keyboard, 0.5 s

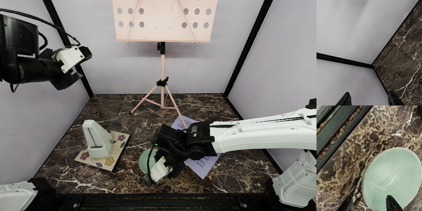R 7 490 196, -40 91 7, -61 -32 73, 43. L -303 174 404, 0 40 91, 52 78 -34, 44. Camera 580, -1 65 76, 100 1 0

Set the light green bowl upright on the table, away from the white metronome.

R> a5 f14 w1 x1
